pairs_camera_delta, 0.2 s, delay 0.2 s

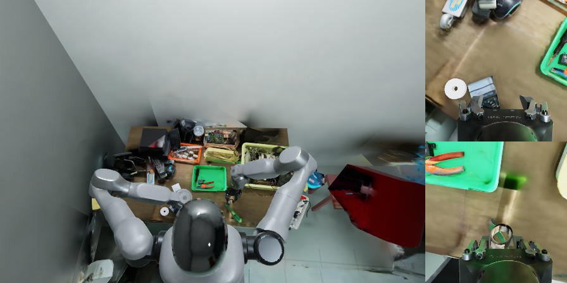R 111 361 1421, -10 68 73, 99 -3 16, 42. L -187 365 1399, -14 29 95, 89 -38 25, 71. Camera 1475, 2 -50 -86

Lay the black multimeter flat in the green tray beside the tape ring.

R: position x=+1 y=+0 z=+0 rotation rx=+0.0 ry=+0.0 rz=-0.1 grip=-14 | L: position x=-8 y=+20 z=-11 rotation rx=+0.2 ry=-4.1 rz=-7.7 grip=+1
